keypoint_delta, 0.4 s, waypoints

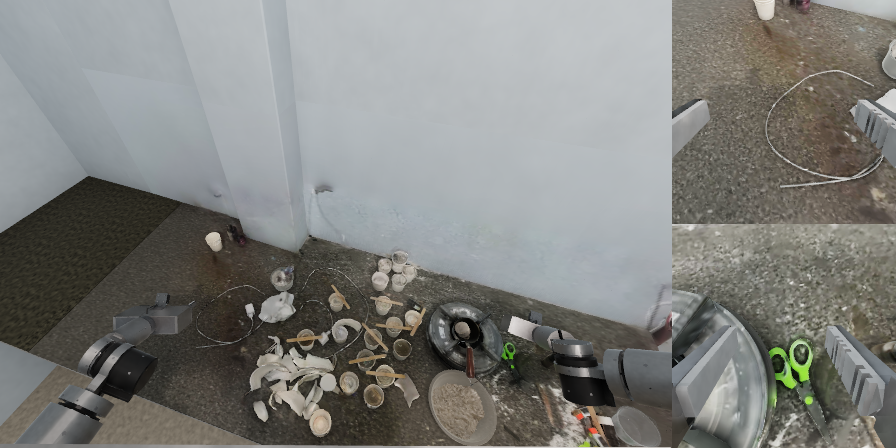R 540 812 386, 25 81 52, 90 0 -43, 47. L -444 741 422, -3 67 74, 100 2 2, 77. Base. Camera 956, 0 71 71, 100 0 0

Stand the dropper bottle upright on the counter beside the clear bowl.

R607532411510488512502487516 L500500500501500501501500501 B500500500
